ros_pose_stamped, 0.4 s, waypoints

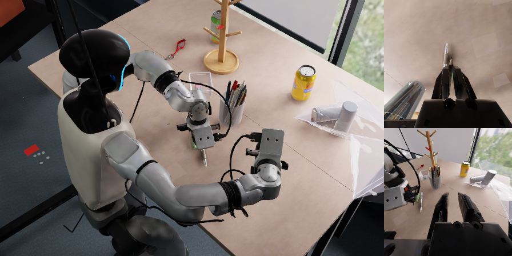R 325 -250 201, 66 68 -31, 72 -70 -1, 19. L 250 -73 64, 2 -9 -100, -92 38 -5, 7. Camera -222 -687 1069, 37 52 -77, 81 -58 0
right_pose: {position: {x: 0.3249, y: -0.2501, z: 0.2010}, orientation: {x: -0.747, y: -0.313, z: -0.538, w: 0.233}}
right_gripper: {position: 0.0192}
left_pose: {position: {x: 0.2499, y: -0.0728, z: 0.0642}, orientation: {x: 0.556, y: -0.830, z: 0.043, w: 0.018}}
left_gripper: {position: 0.0066}

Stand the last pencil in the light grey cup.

right_pose: {position: {x: 0.3245, y: -0.2476, z: 0.1995}, orientation: {x: -0.750, y: -0.316, z: -0.533, w: 0.231}}
right_gripper: {position: 0.0195}
left_pose: {position: {x: 0.2588, y: -0.0553, z: 0.1060}, orientation: {x: 0.599, y: -0.790, z: 0.111, w: 0.069}}
left_gripper: {position: 0.0000}
